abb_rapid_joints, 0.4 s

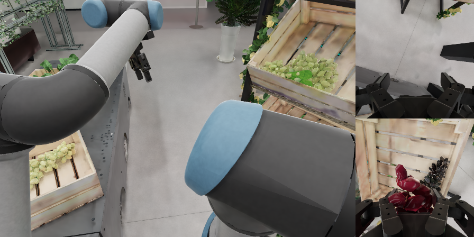R joints -220 -104 153 -188 -100 97, 369 -439 182, 46 -61 -65, -40 50 -76, 55. L joints -202 -63 51 -72 -109 44, 623 51 367, -21 -27 -94, -88 -37 31, 85. Camera -129 31 738, 79 -11 -61, -14 -99 0
T_ROB_R: MoveAbsJ [-220.3,-103.8,152.9,-188.0,-99.6,97.4], vmax, fine, tool0;
T_ROB_R: g_MoveTo 54.7;
T_ROB_L: MoveAbsJ [-202.2,-63.0,51.2,-72.2,-109.2,44.2], vmax, fine, tool0;
T_ROB_L: g_MoveTo 84.9;

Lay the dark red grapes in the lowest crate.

T_ROB_R: MoveAbsJ [-222.2,-105.6,156.4,-191.7,-101.9,99.1], vmax, fine, tool0;
T_ROB_R: g_MoveTo 15.0;
T_ROB_L: g_MoveTo 85.0;
